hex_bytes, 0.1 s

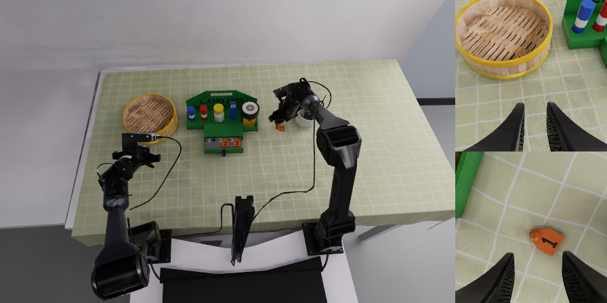R 220 921 653, -8 99 15, 90 0 45, 37. L -277 804 452, 5 67 74, 100 0 -7, 17. Camera 991, 0 88 48, 100 0 0

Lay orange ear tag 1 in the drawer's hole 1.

80A7FD88A7FE80A7FA9BE800800800800800800D43
